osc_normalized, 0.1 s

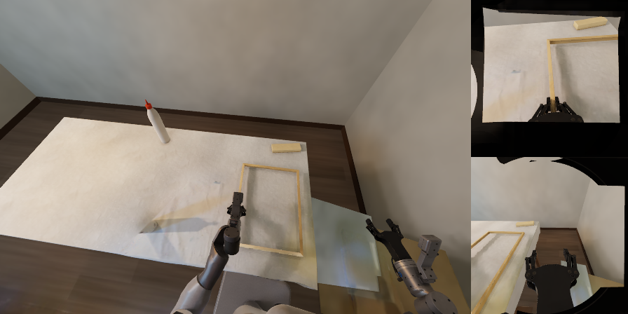R 471 -324 216, 92 29 -26, 29 -96 -4, 72. L 440 225 41, 76 11 -64, 15 -99 0, 12. Camera 143 142 942, 53 16 -84, 29 -96 -1

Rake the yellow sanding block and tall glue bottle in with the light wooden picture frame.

[0.000, 0.000, 0.000, 0.000, 0.000, 0.000, -1.00, 0.082, 0.006, 0.061, 0.009, 0.000, -0.001, 1.00]
